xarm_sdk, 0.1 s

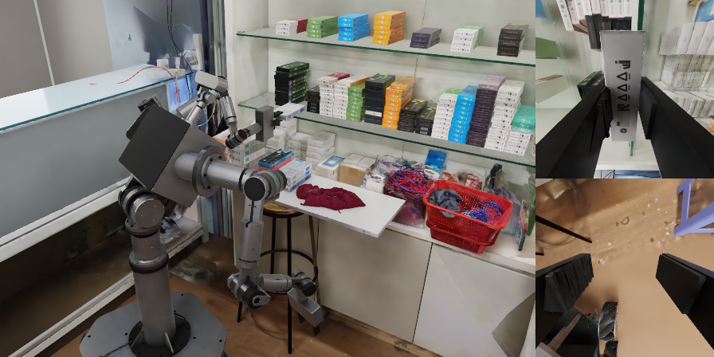R 491 -394 -365, 26 3 -97, 2 -100 -2, 72. L 803 212 274, 94 34 1, 0 0 -100, 23. Base. Camera -417 -1339 928, 53 72 -44, 80 -60 0
right.set_servo_cartesian([491.2, -393.7, -364.8, -178.8, -15.0, 0.8])
right.set_gripper_position(845)
left.set_servo_cartesian([802.8, 212.0, 274.4, -89.6, 0.2, -70.3])
left.set_gripper_position(277)
base.move(0.0, 0.0, 0.0)

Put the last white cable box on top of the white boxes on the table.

right.set_servo_cartesian([490.9, -393.9, -364.8, -178.8, -14.9, 0.8])
left.set_servo_cartesian([792.8, 209.4, 271.5, -90.0, 0.5, -70.3])
left.set_gripper_position(219)
